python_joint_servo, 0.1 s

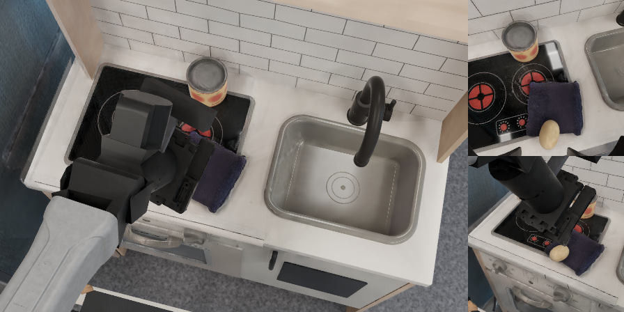R joints -4 72 51 -34 5 10, 289 -26 92, 54 -13 -83, -25 -97 -2, 56. Camera 61 -181 874, 34 9 -94, 25 -97 0
arm.servo_j([-0.062, 1.265, 0.882, -0.598, 0.094, 0.169])
arm.gripper.move(0.056)

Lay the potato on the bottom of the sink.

arm.servo_j([-0.067, 1.286, 0.841, -0.593, 0.108, 0.184])
